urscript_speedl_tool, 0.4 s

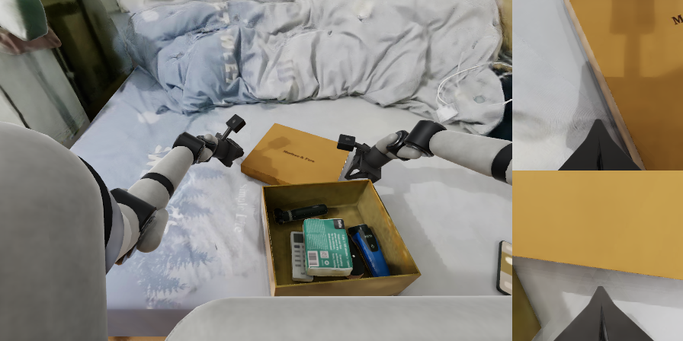R 276 551 509, -42 89 15, 34 0 94, 0. L -49 554 613, 57 65 50, 66 0 -76, 0. Base. Camera 602, 0 72 70, 100 0 0

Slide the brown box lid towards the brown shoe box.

speedl(in_tool([0.021, 0.006, 0.043, -0.01, -0.02, 0.03]), a=5) # right
rq_move(255) # right
speedl(in_tool([0.014, 0.033, 0.021, 0.05, 0.02, 0.02]), a=5) # left
rq_move(255) # left
set_base([0.000, 0.000, 0.000])
